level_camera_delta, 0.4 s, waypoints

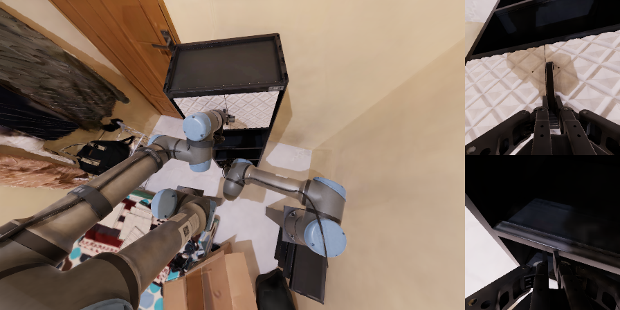R -197 1292 376, -23 72 66, 95 1 32, 11. L -87 539 394, 15 75 65, -97 0 22, 13. Camera 1598, -9 94 33, 100 10 0

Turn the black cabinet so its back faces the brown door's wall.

R511503492499499500499 L500500500500500500487
